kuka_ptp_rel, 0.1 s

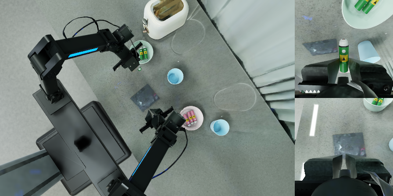R joints 16 103 65 -39 -33 110, 315 -62 149, 0 57 -82, 100 0 -1, 5. L joints 0 111 67 -29 39 84, 387 148 129, 19 -63 -75, 98 8 18, 17. Camera 304 -56 1131, 4 5 -100, 82 -58 0

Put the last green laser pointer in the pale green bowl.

R: GRIP(4.4)
L: PTP_REL {A1 -0.46, A2 3.85, A3 7.87, A4 -6.58, A5 -5.69, A6 5.16}
L: GRIP(0.0)
